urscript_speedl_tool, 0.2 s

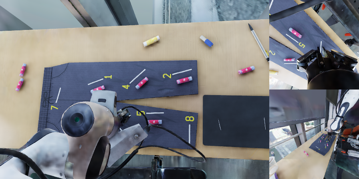R -201 827 30, 0 100 0, -77 0 -63, 13. Camera 850, -17 97 18, 99 17 0

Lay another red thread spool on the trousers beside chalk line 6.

speedl(in_tool([-0.089, 0.048, -0.076, -0.02, 0.00, 0.24]), a=5)
rq_move(147)
